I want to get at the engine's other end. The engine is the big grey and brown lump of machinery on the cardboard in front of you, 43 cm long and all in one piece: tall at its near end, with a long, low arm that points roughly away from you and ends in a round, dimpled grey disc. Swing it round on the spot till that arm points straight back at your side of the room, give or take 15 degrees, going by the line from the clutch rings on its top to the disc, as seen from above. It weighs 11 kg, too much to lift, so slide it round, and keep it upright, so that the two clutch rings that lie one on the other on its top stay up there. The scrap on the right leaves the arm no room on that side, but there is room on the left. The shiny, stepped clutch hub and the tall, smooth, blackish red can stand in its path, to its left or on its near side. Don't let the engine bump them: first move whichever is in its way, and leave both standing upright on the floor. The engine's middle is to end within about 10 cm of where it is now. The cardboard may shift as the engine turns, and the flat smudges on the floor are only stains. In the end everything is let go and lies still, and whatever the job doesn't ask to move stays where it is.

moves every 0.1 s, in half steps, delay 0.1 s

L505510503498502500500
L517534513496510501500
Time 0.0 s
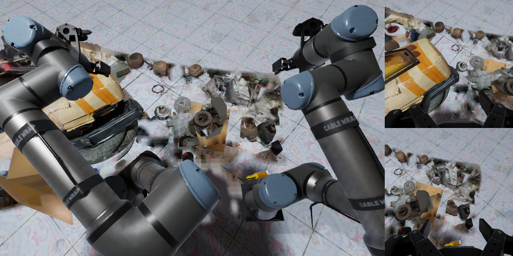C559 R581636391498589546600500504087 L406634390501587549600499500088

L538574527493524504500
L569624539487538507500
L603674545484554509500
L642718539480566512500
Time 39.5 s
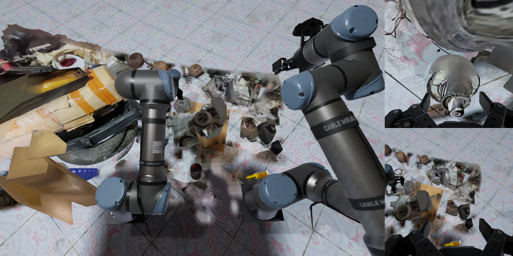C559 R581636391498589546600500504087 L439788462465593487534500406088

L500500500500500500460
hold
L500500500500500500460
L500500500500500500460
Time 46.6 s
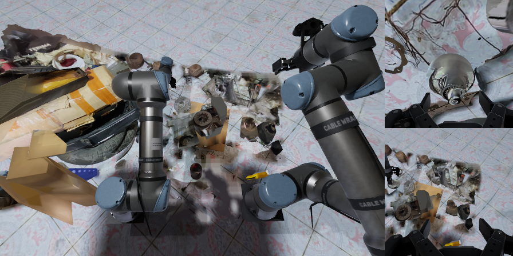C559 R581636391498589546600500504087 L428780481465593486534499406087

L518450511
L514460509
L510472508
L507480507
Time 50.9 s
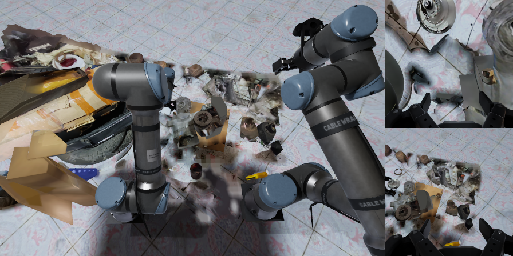C559 R581636391498589546600500504087 L446764436480597489598521505087

L504498497
hold
hold
hold
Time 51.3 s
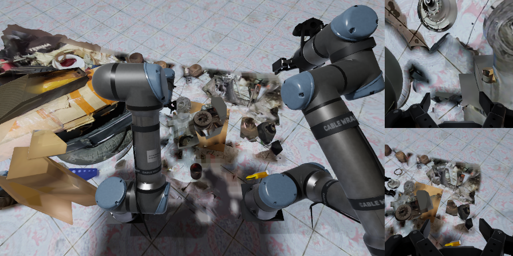C559 R581636391498589546600500504087 L446764436480597489598521507087

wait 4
R488518513498496498500
R455564542491488498500
R408638578481476496500
R355724602470464494500
R373700587474468493500
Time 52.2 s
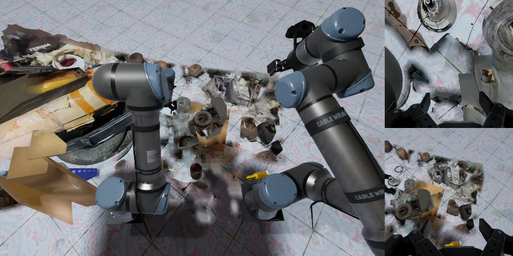C559 R577643395497590543600499508087 L446763436480597489598521507087

R346760578468460492500
R385700548474470493500
R365754529468462492500
R401696514476470493500
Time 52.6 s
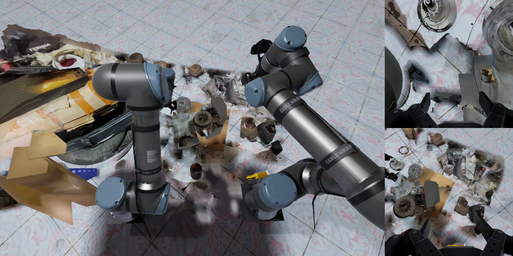C559 R560670405494595531597498523087 L446763436480597489598521507087

R386744492470464492500
R418686486478472494500
R414716466474468493500
R421712453474468491500
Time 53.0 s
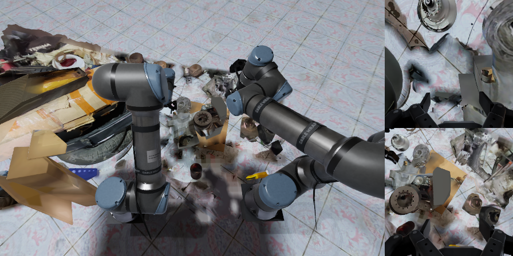C559 R548693406494598520594498535087 L446763436480597489598521507087

R435686450478472492500
R455636458482480493500
R474584471489488496500
R488546482494494499500
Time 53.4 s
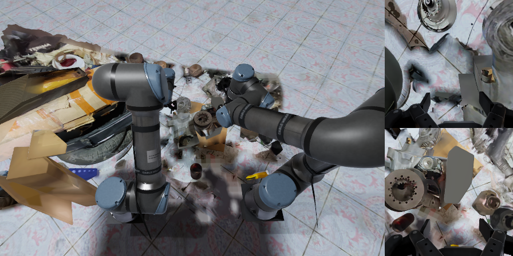C559 R539716402495599510589499546087 L446763436480597489598521507087

R494522491
R497510495
R500506498
hold
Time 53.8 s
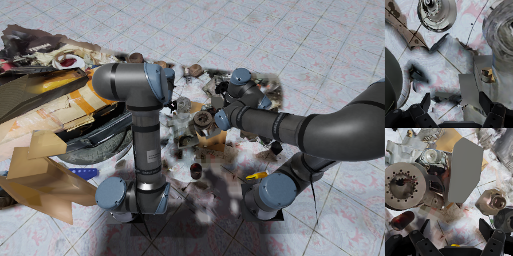C559 R538722400496600508588500548087 L446763436480597489598521507087

hold
hold
hold
hold
R500506502500500500460 L502512498500500500460
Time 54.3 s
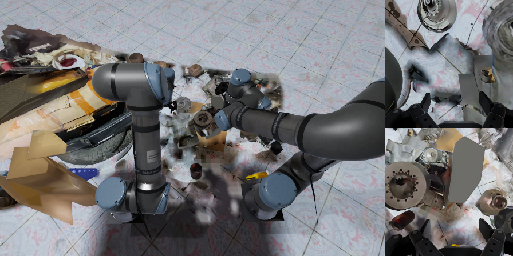C559 R538722399495600507588501548087 L446763436480597489598521507087

R499514504500500500460 L504524497500500500460
R499522504500500500460 L504536497500500500460
R497528507 L505544497
R497532507500500500460 L507548495500500500460
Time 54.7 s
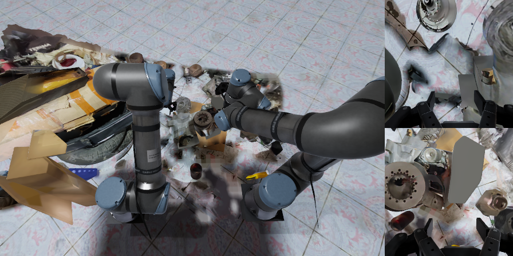C559 R538724400495600507588501548072 L446765436480597489598521507066

R497534507500500500460 L507550495500500500460
R499526504500500500460 L505538495500500500460
R499526504500500500460 L505538495500500500460
R499526504500500500460 L507540495500500500466
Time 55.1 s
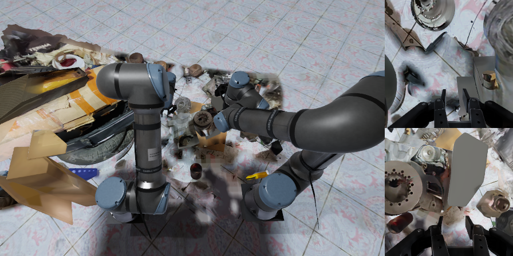C559 R538727401495600507588501548038 L447771436480597489598521508027

R499528504500500500468 L507544495500500500480
R497532507500500500483 L507548495500500500492
R497532507500500500492 L507550495500500500493
R497534507500500500494 L507550495
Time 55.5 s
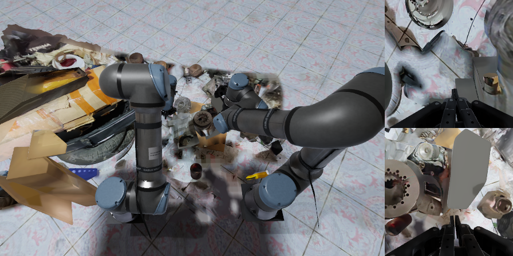C559 R537731401495600507588500548004 L448776435480597489598521508000

R499526504 L507538495
R497522507 L505530493
R496516509 L504520491
R494510509 L504514489
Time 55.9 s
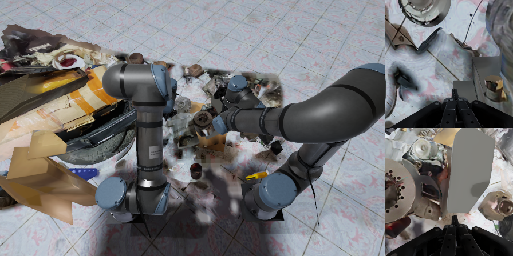C559 R537734402495600507588500548000 L448780435480597489598521508000

R494506511 L504510487
R492502512 L503506485
R494500509 L503504485
R494498509 L503502485
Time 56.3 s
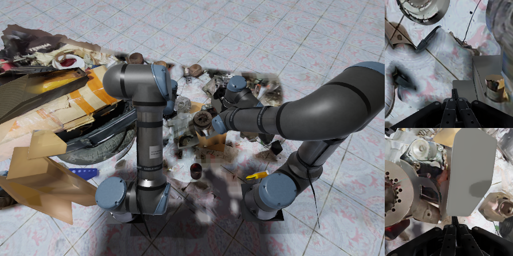C559 R537735403496600507588500548000 L448782434480597490598521508000

R493498507 L504500487
R496496509502498500500 L502498487
R498496509 L502498487498498500500
R500498510500494500500 L503498483498496500500
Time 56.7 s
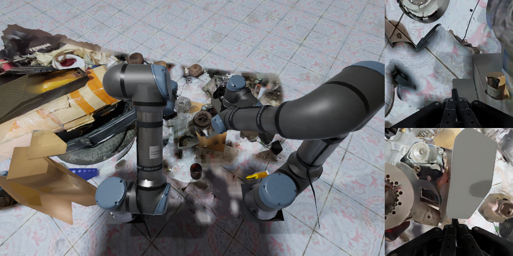C559 R536735404495600507588500548000 L448782433480597490597521508000

R503498514500494500500 L502498481498494500500
R505498515500492500500 L502500477498492498500
R504496520502490500500 L503500475498490498500
R504496522502490500500 L503500473498490498500
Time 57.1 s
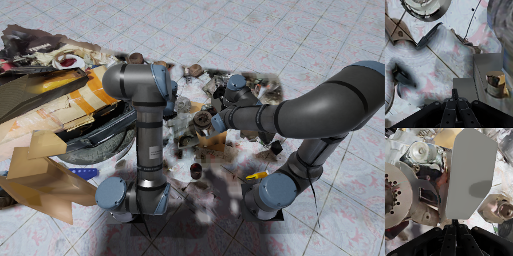C559 R537735404496600507586500550000 L448781432480597490597521510000

R505494524502490500500 L503500473498490498500
R505494524502490500500 L503500473498490498500
R505494524502490500500 L503500473498490500500
R505494524502490502500 L503500473498490500500
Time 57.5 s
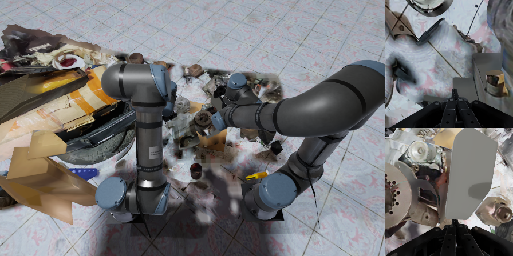C559 R538735406496600507584500554000 L448781430481598489597521514000

R505494524502490502500 L503500473498490500500
R503494524502488502500 L503500473498490500500
R503494524502488502500 L505500473498490498500
R503496524502488502500 L505500473498490498500
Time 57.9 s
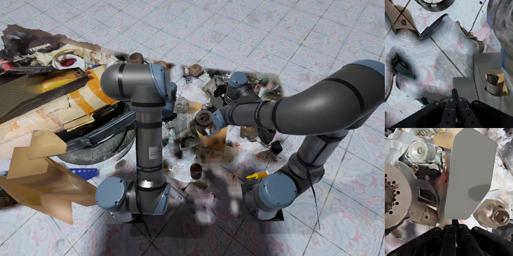C559 R539735408495600506582500557000 L448781427481597488596521518000

R503496524500490500500 L505500475498490498500
R503496524500490500500 L505500475498490498500
R501494524500490500500 L505500475498490500500
R501494524502490502500 L505500473498488500500
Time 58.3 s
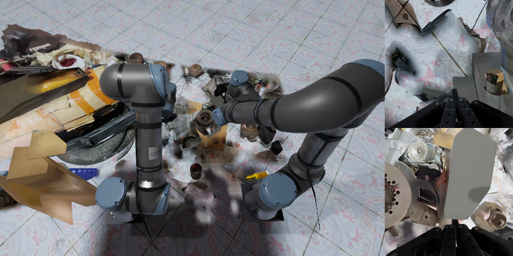C559 R540735410495600506579500561000 L449780425482598487595521522000

R501494524502490502500 L505500473498488500500
R501494524502490502500 L505500473498490500500
R501494526502490502500 L507500472498490498500
R501494526502488502500 L507500474498490498500
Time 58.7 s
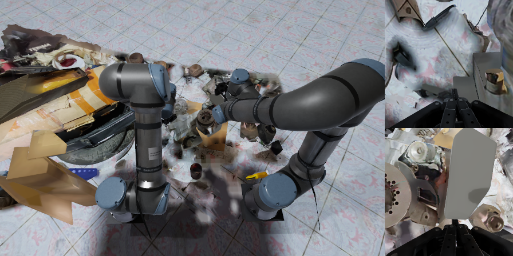C559 R541735412495600506577500564000 L449780424482597486594521526000

R501494526502488502500 L507500474498490498500
R501496526502488500500 L507500474498490498500
R499496525502488500500 L507500474498490498500
R499496525502490500500 L507500474498488498500
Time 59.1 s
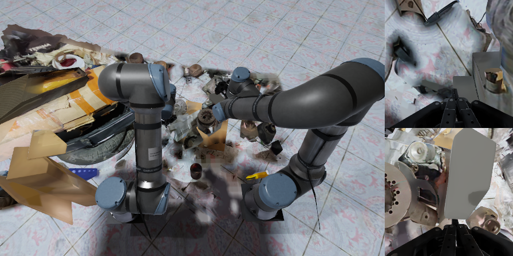C559 R542735415494600506573500568000 L449780421483597486593521531000

R499496525500490502500 L507500474498488498500
R498494521500492502500 L507500476498492498500
R498494521500492502500 L508500478498492500500
R498494521502492502500 L506500478498492500500
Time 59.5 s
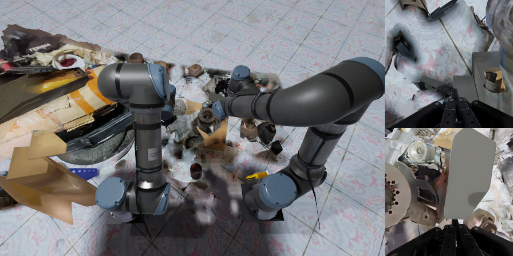C559 R542735417494600505571500571000 L449780419484598485592520535000

R498494519502492502500 L506500480498494500500
R498494519502492502500 L506500480498494498500
R496494519502494502500 L506500480498494498500
R496494519502494500500 L506502480500494498500
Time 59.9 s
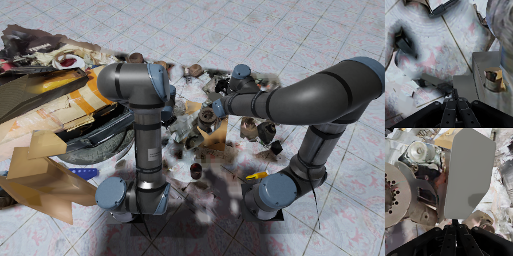C559 R542735418494600505568500573000 L450779418484597484590521537000

R495496517 L507502482
R495496517502494500500 L507502482500494498500
R495496515 L507502484
R497496515 L507502484
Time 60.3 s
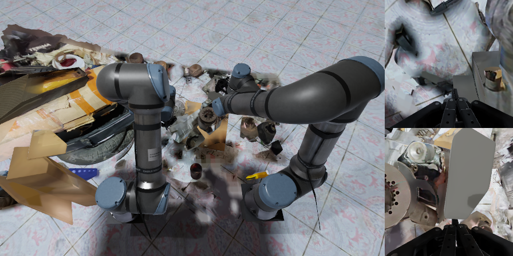C559 R543735419494600505567500574000 L450779417485598485590520540000

R497494515500494502500 L507502484498496498500
R497494515 L507500484
R496494513 L505500485
R495494513 L505500485498496498500
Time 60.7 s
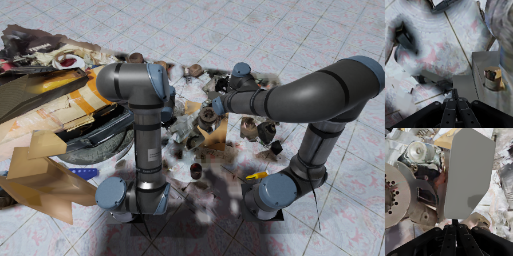C559 R543735420494600505566500575000 L450779416485598484589520541000

R495494513502496502500 L505500485
R495496513 L505500487498496500500
R495496513502494502500 L505500487498494500500
R495496515 L505500487
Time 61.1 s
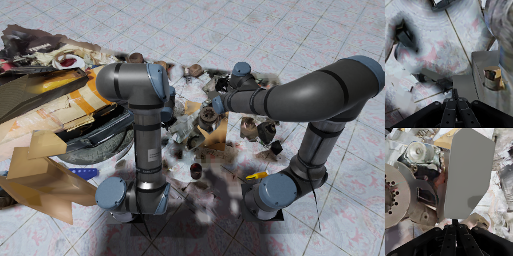C559 R543735421494600505564500577000 L451779415486598484588520542000

R495494513 L505502487
R494494511 L505502487
R494494509 L506502489
R493494507 L504502489
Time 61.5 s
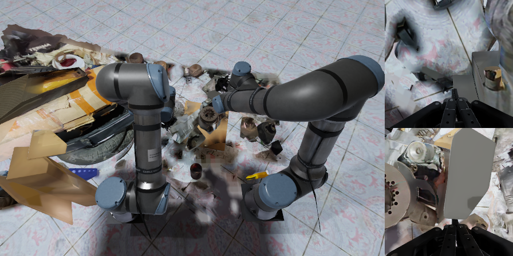C559 R543735422494600505563500578000 L451779415486598484588520544000

R493494507 L504502491
R493494507 L504502491
R493494507 L504502491
R493494507 L504502491
R493494507 L504502491
R493494507 L504502491
R493494507 L504502491
R493494507 L504502491
R493494507 L504502491
R493494507 L504502491
R494494509 L506502489
R493494514 L505500487
R493494518502496502500 L509500482500496498500
R494494522502494502500 L508500480
R495494525502490500500 L510500478500492498500
R495494527502490500500 L512500477500490498500
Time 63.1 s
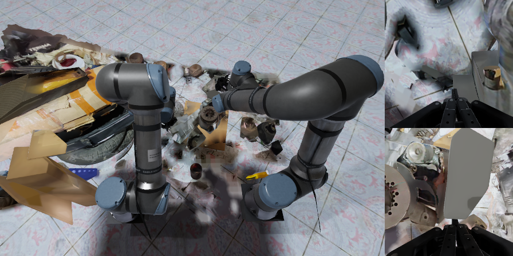C559 R543735423494600505562500578000 L451779414486598484587520545000

R495494527500488500500 L511498475500488498500
R495494527500488502500 L511498475498488498500
R495494527500488502500 L513498475498488498500
R493496528502488502500 L514498477498488498500
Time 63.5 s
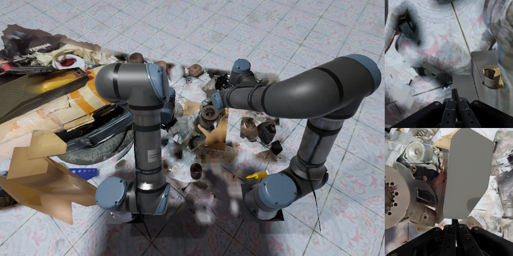C559 R543735426494600504559500581000 L452779412487598483585520549000

R493496528502488502500 L514498477500488498500
R494496530502488502500 L514498477500488498500
R492496530502488502500 L514498477500488498500
R491494528502488502500 L514498477500490498500
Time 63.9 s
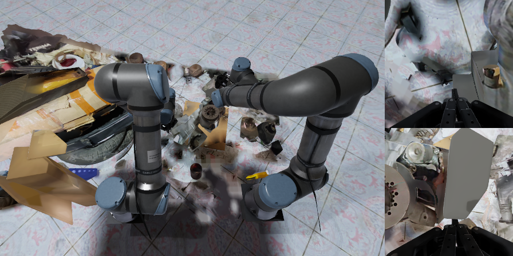C559 R543735429493600504555500584000 L453778410488598483582519553000

R491494528500488502500 L514498477500490500500
R491494528500488502500 L514498477500490500500
R491494528500488500500 L514498477500488500500
R491494528502488500500 L516498476500488498500
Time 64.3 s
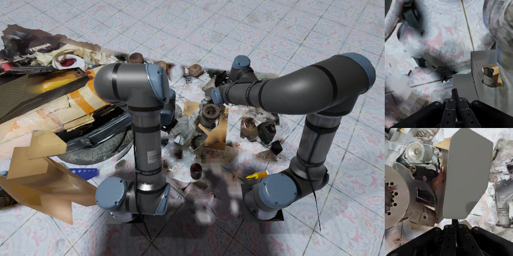C559 R543735431493600504550500586000 L454778408489598483580519557000

R491496528502488500500 L516498476500488498500
R491496528502488502500 L516498478500488498500
R491496528502486502500 L516498478500488498500
R489496529500486502500 L516498478500488498500
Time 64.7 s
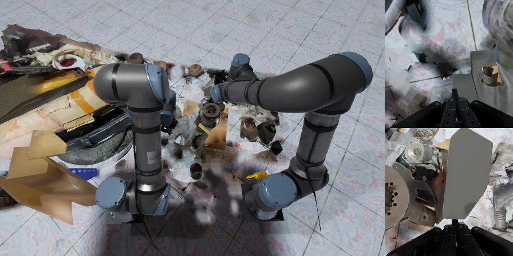C559 R543735434493600503546500589000 L455777406490598483577519561000

R489496527500486502500 L516498478500488498500
R489494527500488502500 L516498478500488498500
R489496527500488502500 L516498478498490498500
R487496527500488502500 L516498478498490498500
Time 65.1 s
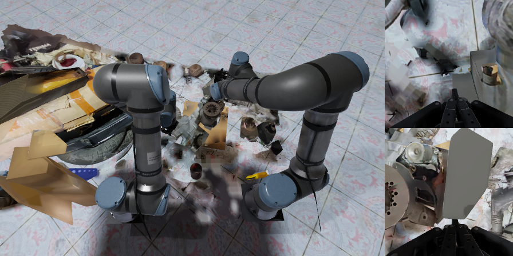C559 R543735436493600503542500591000 L456777405491598482574518565000

R487496527502488502500 L516498478500490498500
R487496527502488502500 L516498478500488498500
R487496525502488502500 L516498480500488498500
R487496525502488500500 L518498480500488500500
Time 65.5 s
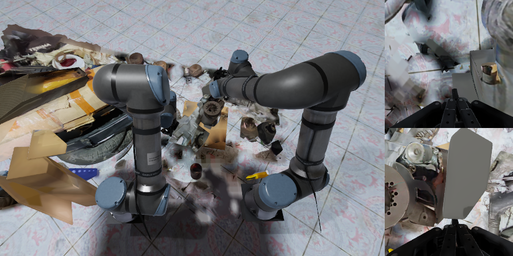C559 R542735439492600503537500593000 L457777403492598482571518568000

R487496525500488500500 L518498480500488500500
R487496525500488500500 L518498480500488500500
R487496525500486500500 L518498480500488498500
R487496525500486502500 L519498482500488498500
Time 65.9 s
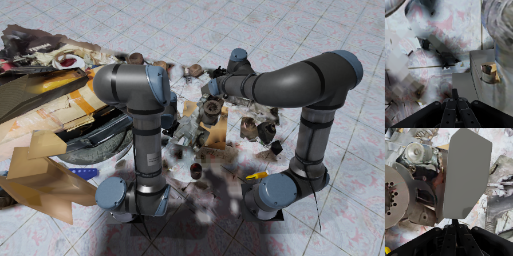C559 R541735442493600502533500595000 L459777401493598482567518572000

R485496526500486502500 L519498482500488498500
R485496526500488502500 L519498482500488498500
R485496526500488502500 L519498482500490498500
R485496526500488502500 L519496482500490498500
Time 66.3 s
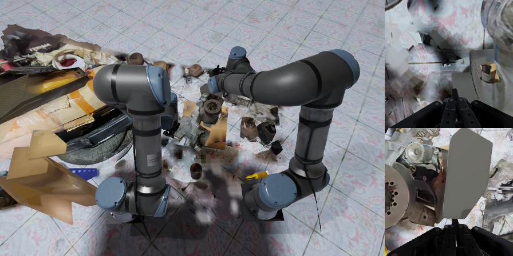C559 R540735445492600502527500596000 L460776400494598482563518576000

R485496526500488502500 L519496482500490498500
R484496524502488502500 L519496482500488498500
R486496519502490502500 L515498485500490498500
R486496519502490502500 L516498487500492498500
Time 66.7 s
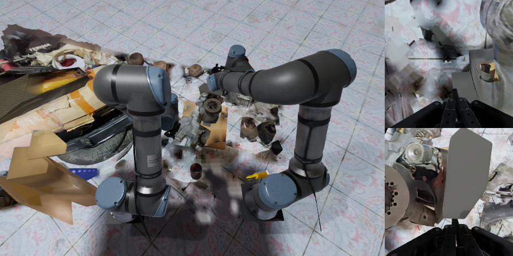C559 R540735447492600501523501597000 L462776398495598482560517578000

R485496517500492500500 L514498487500492500500
R487496517500492500500 L514498487500494500500
R487496517500492500500 L514498489500494500500
R487496515500492502500 L514498489500494498500
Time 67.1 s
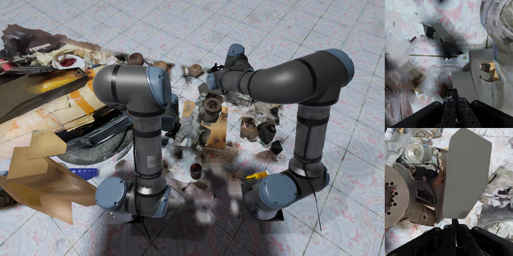C559 R539735449492600501520500598000 L463776397496598482557517580000

R487496515500492502500 L514498489500494498500
R486496513500494502500 L512498489500494498500
R486496513500494502500 L512498489
R486496511 L512498489500494498500
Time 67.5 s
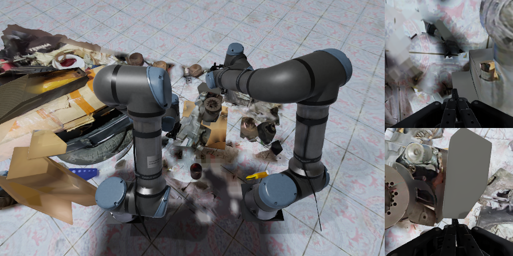C559 R538735450492600501517500599000 L464775397496598482555517582000

R486496511500494502500 L511500492
R488496511 L511500492
R488496511502494502500 L511500492500496498500
R487496509 L511500492
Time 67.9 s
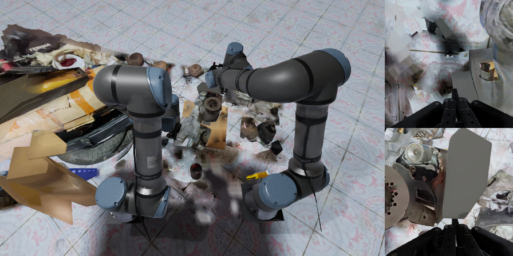C559 R538735451492600501515501599000 L465775396497598482553517583000

R487496509 L511498492
R488496511502496502500 L511498492500496500500
R486494511500494500500 L513498491
R486494511 L513498491500496500500
